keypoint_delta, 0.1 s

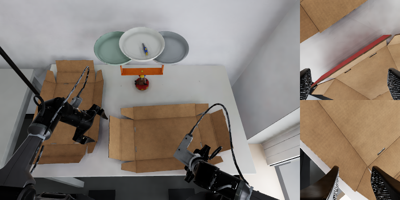R 201 758 153, 12 93 33, 54 -34 77, 42. L -179 712 264, 39 92 5, 46 -24 86, 94. Camera 850, 3 87 48, 100 -3 0

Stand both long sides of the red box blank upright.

R489504495514497508499495505 L511514529509502481528478467
